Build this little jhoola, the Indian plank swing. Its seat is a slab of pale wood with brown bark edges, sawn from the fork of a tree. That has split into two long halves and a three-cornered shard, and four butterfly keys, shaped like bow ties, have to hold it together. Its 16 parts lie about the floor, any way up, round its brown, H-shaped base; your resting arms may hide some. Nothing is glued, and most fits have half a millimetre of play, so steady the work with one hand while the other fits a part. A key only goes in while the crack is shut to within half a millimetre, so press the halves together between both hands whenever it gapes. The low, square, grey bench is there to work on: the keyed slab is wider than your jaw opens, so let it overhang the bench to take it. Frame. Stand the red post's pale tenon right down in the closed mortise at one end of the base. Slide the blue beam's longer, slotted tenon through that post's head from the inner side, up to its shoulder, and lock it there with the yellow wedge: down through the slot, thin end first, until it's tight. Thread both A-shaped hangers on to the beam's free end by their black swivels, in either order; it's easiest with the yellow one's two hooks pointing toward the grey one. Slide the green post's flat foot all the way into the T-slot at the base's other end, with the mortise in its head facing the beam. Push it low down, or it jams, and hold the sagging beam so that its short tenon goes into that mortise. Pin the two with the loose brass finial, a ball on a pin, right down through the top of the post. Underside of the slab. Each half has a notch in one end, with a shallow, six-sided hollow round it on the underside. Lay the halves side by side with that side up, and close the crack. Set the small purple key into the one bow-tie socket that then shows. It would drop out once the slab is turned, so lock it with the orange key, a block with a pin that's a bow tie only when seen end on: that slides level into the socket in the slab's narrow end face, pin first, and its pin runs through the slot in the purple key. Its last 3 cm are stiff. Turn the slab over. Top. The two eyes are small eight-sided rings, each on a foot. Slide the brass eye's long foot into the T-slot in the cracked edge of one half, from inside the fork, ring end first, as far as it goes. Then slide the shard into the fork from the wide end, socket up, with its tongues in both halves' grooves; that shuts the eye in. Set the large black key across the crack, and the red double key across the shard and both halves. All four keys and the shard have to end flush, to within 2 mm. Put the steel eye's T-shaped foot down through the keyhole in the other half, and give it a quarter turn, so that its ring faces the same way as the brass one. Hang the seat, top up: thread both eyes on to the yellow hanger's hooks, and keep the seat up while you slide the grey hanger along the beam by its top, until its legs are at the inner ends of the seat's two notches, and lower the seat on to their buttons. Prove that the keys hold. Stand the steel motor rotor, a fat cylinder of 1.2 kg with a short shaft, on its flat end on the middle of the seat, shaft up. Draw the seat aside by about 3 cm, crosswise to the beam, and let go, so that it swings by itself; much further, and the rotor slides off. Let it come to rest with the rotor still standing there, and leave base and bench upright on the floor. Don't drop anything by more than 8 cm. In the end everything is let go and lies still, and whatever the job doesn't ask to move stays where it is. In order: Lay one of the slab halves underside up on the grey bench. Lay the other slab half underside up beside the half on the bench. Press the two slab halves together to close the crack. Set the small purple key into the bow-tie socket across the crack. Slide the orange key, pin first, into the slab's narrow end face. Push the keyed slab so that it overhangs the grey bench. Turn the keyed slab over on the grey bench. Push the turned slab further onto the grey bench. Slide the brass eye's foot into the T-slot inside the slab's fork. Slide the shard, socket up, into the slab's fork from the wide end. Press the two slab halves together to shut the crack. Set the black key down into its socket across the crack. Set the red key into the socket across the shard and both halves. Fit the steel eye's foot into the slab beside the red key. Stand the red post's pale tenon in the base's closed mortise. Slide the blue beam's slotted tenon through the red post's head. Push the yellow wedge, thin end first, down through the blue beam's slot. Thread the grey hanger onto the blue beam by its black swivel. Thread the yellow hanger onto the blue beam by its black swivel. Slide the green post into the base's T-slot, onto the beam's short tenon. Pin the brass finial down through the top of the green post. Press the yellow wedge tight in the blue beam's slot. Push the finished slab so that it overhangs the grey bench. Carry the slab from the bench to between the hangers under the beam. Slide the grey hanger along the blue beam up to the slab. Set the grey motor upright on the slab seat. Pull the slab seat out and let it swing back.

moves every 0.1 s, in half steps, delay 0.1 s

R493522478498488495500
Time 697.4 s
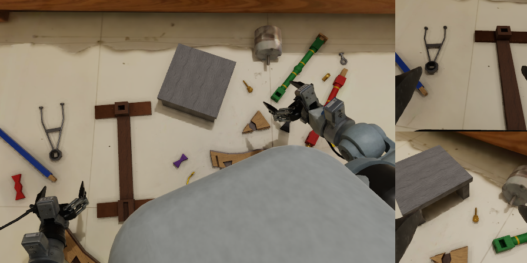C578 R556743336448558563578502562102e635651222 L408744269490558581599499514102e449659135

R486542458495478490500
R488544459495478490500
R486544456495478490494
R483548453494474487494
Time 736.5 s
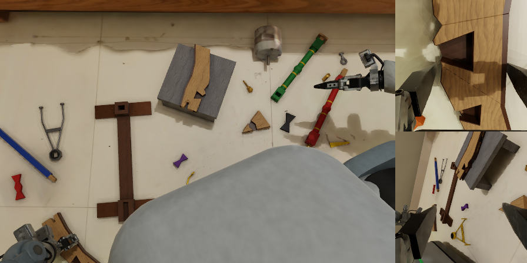C578 R582730334411545506544583535074e640616288 L394801220500600500582500558074e384642186

L500500500500500500460
L500500500500500500460
L500500500500500500460
L500500500500500500460
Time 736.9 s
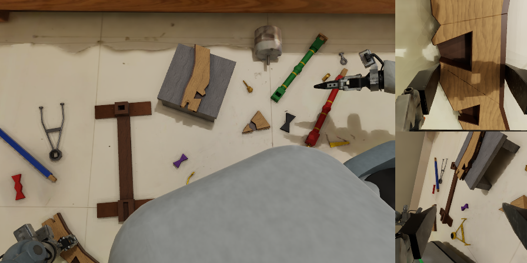C578 R582730334411545506544583535074e640616288 L394801220500600500582500558065e383641186

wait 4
L502468501
L501436503
L521424529512504492490
L547428558523508485490
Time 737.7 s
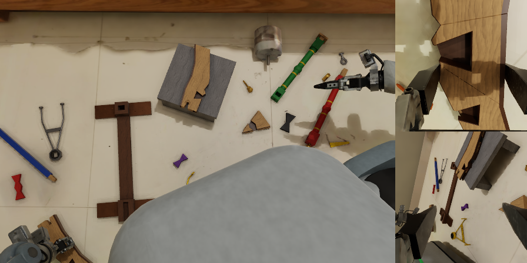C578 R582730334411545506544583535074e640616288 L394793219501600501582499557065e383635184

L553444563525508484490
L550458559525508486490
L544468553522508487490
L542468552522508487490
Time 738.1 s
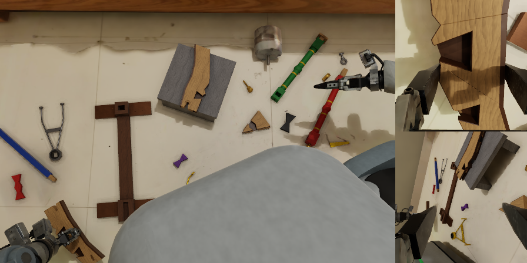C578 R582730334411545506544583535074e640616288 L404783231511598517584481551065e383628180

L542466554522508487490
L541466551522508487490
L542466552522508487490
L542466552522510487490
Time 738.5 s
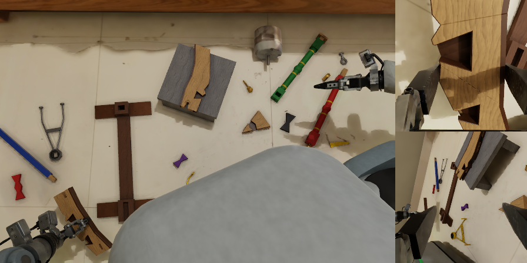C578 R582730334411545506544583535074e640616288 L412776241522592531584466541065e383626179

L542468552522510487490
L540468553522508487490
L542466554522508487490
L540468553522508487490
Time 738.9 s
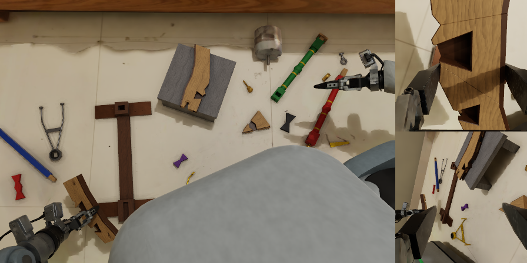C578 R582730334411545506544583535074e640616288 L421770251533584543583453530065e383626179

L540468553522508487490
L539468555524508488490
L540468553521508489490
L541468551521508489490e504526500
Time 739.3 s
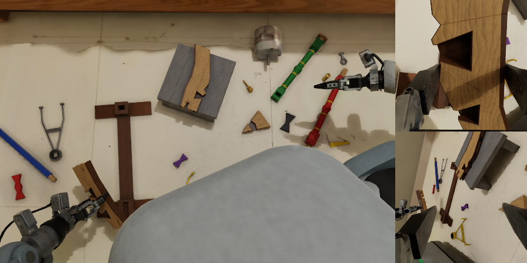C578 R582730334411545506544583535074e640616288 L430763261543573553579441516065e383629180

L541464556524508488490e504530500
L541468551523508485490
L539470549522508487490
L538468553522508487490
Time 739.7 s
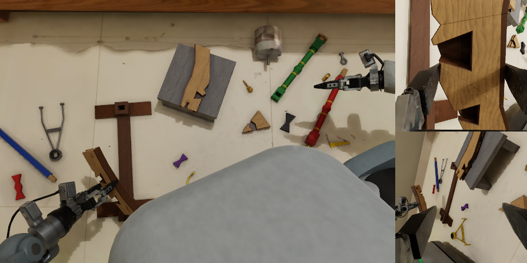C578 R582730334411545506544583535074e640616288 L438756271553559561574433502065e383634181

L540468553522508487490
L539466555522508487490
L540466553522508487490
L538466553524508488490
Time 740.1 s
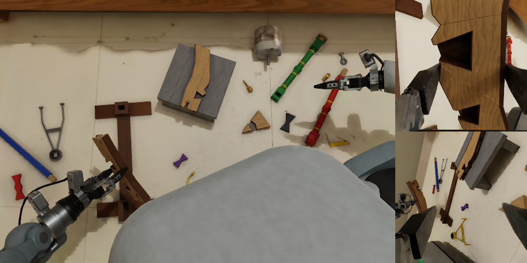C578 R582730334411545506544583535074e640616288 L447750281562544565567427487065e384641185

L538468553524508488490
L537468554522508487490
L537466554521508489490
L537466554523508489490e521554518
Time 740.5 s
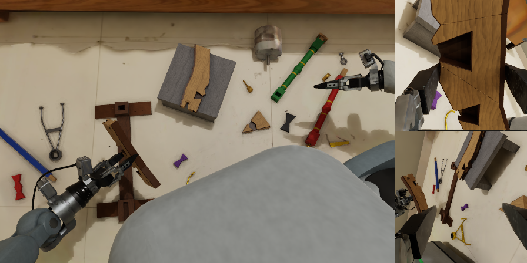C578 R582730334411545506544583535074e640616288 L455743291569528567558424471065e386650189

L539464555524508488490e525558520
L536468552523506485490
L537468550522506487490
L536468552522508487490
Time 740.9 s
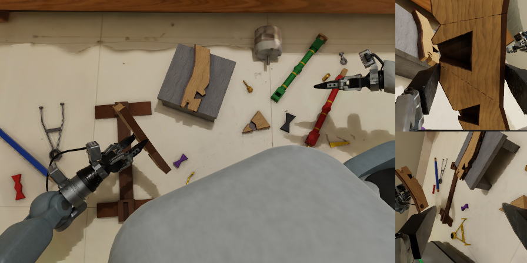C578 R582730334411545506544583535074e640616288 L464736301575510566549425456065e390661194

L534466551521508489490
L518482537513504494490
L514484526510502495490
L514484525511504493490
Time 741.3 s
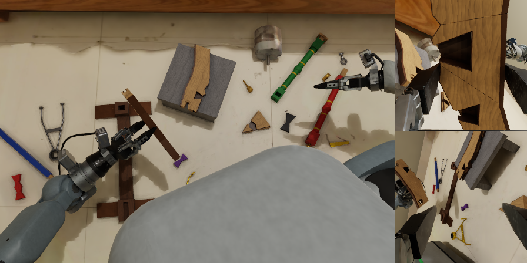C578 R582730334411545506544583535074e640616288 L470732309578498563542428445065e394669201

L520480527511504493490
L514486525508502495490
L510488519508502496490
L509490516508502496490
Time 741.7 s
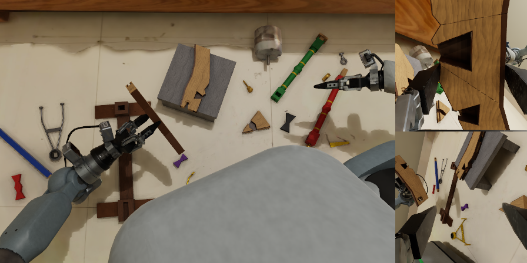C578 R582730334411545506544583535074e640616288 L473729313579491560538430440065e397673205

L505488515506502496490
L508490514505502498490
L508488514505500498490e513514505
L508488514506500496490e514516503
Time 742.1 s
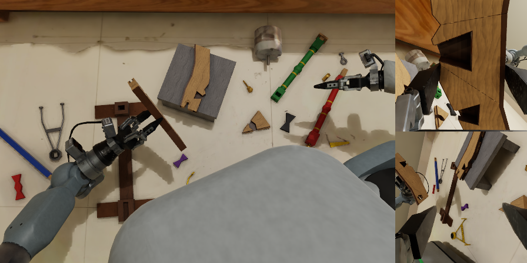C578 R582730334411545506544583535074e640616288 L475728315580487559536431437065e399675208

L504492508
hold
hold
hold
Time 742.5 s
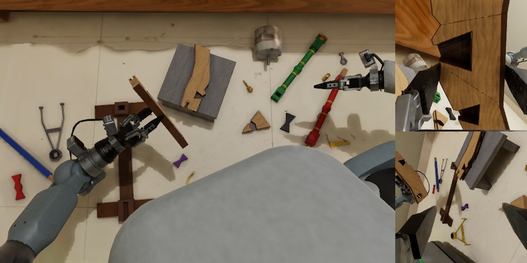C578 R582730334411545506544583535074e641617287 L476727316580485559535432435065e400676208

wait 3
R470502493502496505500
R440502488502494511500
R423500488503494516500
R448496496505498510500
R448496496505498510505
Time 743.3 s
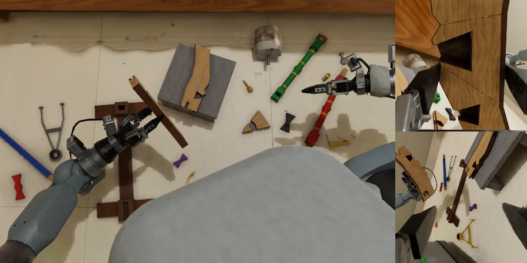C578 R572730331408539503538585537074e642623284 L475726316580485559535432435065e400676208

R438500490504494512505
R424500487504494517500
R448498498504496512500
R448498496503496510500
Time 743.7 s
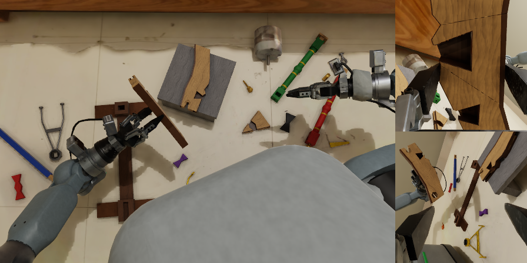C578 R560731329405532501529587541078e642632279 L476726316580485559535432435065e400676208

R439500492504496512500
R424500487503494516500
R448500491503496510500
R449498494505496510500
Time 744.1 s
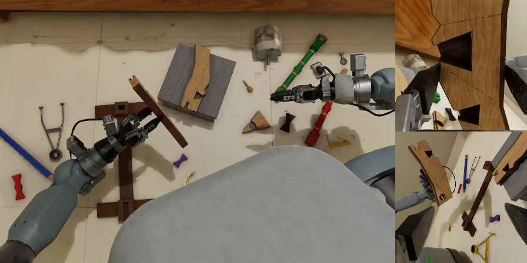C578 R549731327403524498521588543078e641642276 L476726316580485559535432435065e400677208

R438502490504494512500e483560483
R425502485503494516500
R451496494502498511500
R453498495503496510506
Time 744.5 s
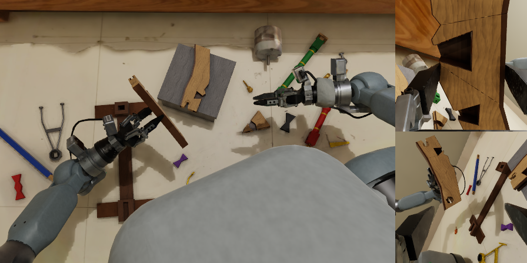C578 R537731324401516495512588546078e637653274 L476726316580485559535432435065e400677208

R438502488504494512506
R425500485504494517500
R450500492503496510500
R451500494503496510500
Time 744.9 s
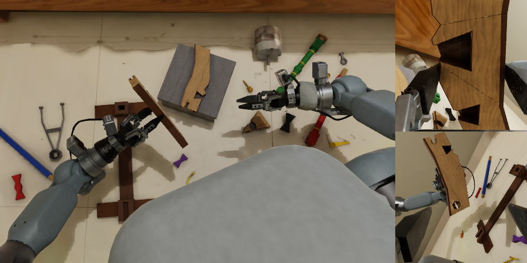C578 R525731322401508492503587548084e632662273 L476726316580485559535432435065e400677208

R440502490504494512500
R423502482503492516500
R452500493503496510500
R451500494503496510500
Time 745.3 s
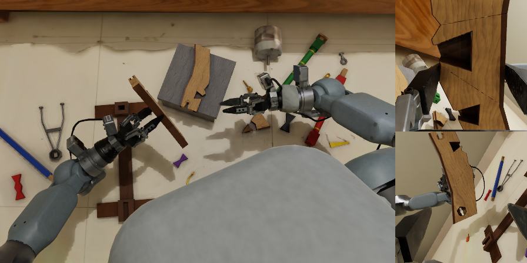C578 R514731319401500488494586550084e626671273 L476726316580485559535432435065e400677208

R440504490504494512500
R426502485503494514500
R452502493503496510500
R462500494504498508500
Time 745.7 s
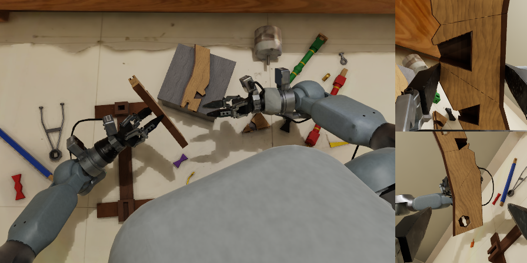C578 R502732317402493484486584552084e618679274 L476726316580485559535432435065e400677208

R463502495502498507500
R463502490502496507500
R470502495502496505500
R475502497
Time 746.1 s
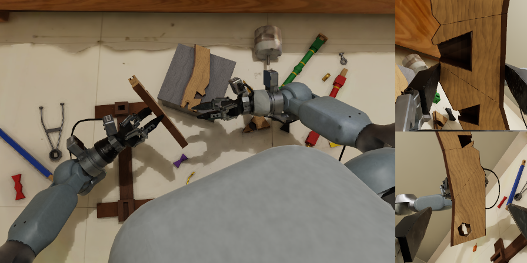C578 R496732316402489482481583553084e613683275 L476726316580485559535432435065e400677208

R480500497500498504500
R482502496
R484502496501498503500
R484502496501498503500
